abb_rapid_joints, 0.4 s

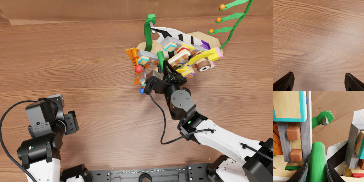R joints 39 82 30 44 29 -50, 374 -69 237, 99 15 -6, 13 -56 81, 22. L joints 14 48 44 -56 2 2, 214 294 177, 48 8 -87, 17 -98 0, 61. Camera 44 46 888, 34 -2 -94, -6 -100 0
T_ROB_R: MoveAbsJ [38.8,81.8,30.3,44.2,28.8,-50.5], vmax, fine, tool0;
T_ROB_R: g_MoveTo 22.0;
T_ROB_L: MoveAbsJ [13.6,48.1,44.3,-55.9,1.8,2.1], vmax, fine, tool0;
T_ROB_L: g_MoveTo 61.2;

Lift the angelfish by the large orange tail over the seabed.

T_ROB_R: MoveAbsJ [39.3,81.2,33.2,45.9,29.4,-49.4], vmax, fine, tool0;
T_ROB_R: g_MoveTo 0.0;
T_ROB_L: g_MoveTo 60.1;
